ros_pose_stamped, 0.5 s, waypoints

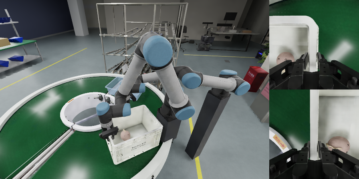R 229 581 218, 0 0 -100, -100 0 0, 16. L 24 783 230, 0 -5 -100, 0 100 -5, 21. Camera -535 871 991, 75 -37 -55, -44 -90 0
right_pose: {position: {x: 0.2292, y: 0.5813, z: 0.2185}, orientation: {x: 0.708, y: -0.706, z: 0.003, w: 0.000}}
right_gripper: {position: 0.0157}
left_pose: {position: {x: 0.0244, y: 0.7831, z: 0.2303}, orientation: {x: 0.000, y: -1.000, z: 0.026, w: 0.001}}
left_gripper: {position: 0.0206}

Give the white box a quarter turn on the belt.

right_pose: {position: {x: 0.2244, y: 0.5822, z: 0.2349}, orientation: {x: 0.654, y: -0.757, z: 0.000, w: -0.001}}
right_gripper: {position: 0.0000}
left_pose: {position: {x: 0.0521, y: 0.8132, z: 0.2412}, orientation: {x: -0.072, y: -0.997, z: 0.000, w: 0.001}}
left_gripper: {position: 0.0000}
